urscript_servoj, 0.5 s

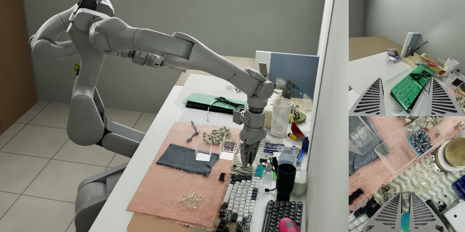R joints 33 -48 -138 -69 17 19 58, 393 -347 16, -3 6 -100, 86 51 1, 20. L joints 142 -17 -8 -167 -17 32 -11, 207 250 165, 92 -2 -39, 12 -94 32, 119. Base. Camera -75 -1878 1071, 10 87 -48, 99 -12 0
servoj([0.5686, -0.8381, -2.4038, -1.2122, 0.2993, 0.3317, 1.0055]) # right
rq_move(213) # right
servoj([2.4798, -0.3034, -0.1458, -2.9188, -0.2911, 0.5543, -0.1957]) # left
rq_move(2) # left
set_base([0.000, 0.000, 0.0000])

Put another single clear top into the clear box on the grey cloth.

servoj([0.5645, -0.8300, -2.4029, -1.2077, 0.3023, 0.3247, 1.0094]) # right
rq_move(243) # right
set_base([0.000, 0.000, -0.0005])
